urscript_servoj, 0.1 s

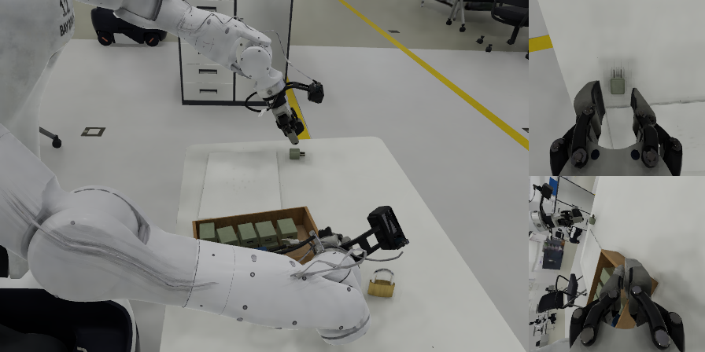R joints -34 -78 75 -32 -19 -39 62, 543 -87 72, 28 88 -39, 38 -48 -79, 0. L joints 19 -42 -14 -69 12 10 -42, 545 341 67, 43 -7 -90, -15 -99 0, 43. Camera 344 -656 612, 10 83 -55, 99 -12 0
servoj([-0.5870, -1.3645, 1.3123, -0.5669, -0.3378, -0.6852, 1.0794]) # right
rq_move(255) # right
servoj([0.3352, -0.7403, -0.2495, -1.2075, 0.2093, 0.1691, -0.7264]) # left
rq_move(165) # left

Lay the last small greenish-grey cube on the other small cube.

servoj([-0.5917, -1.3632, 1.3075, -0.5614, -0.3426, -0.6776, 1.0848]) # right
servoj([0.3706, -0.7940, -0.2373, -1.1125, 0.2182, 0.1336, -0.6697]) # left
rq_move(167) # left
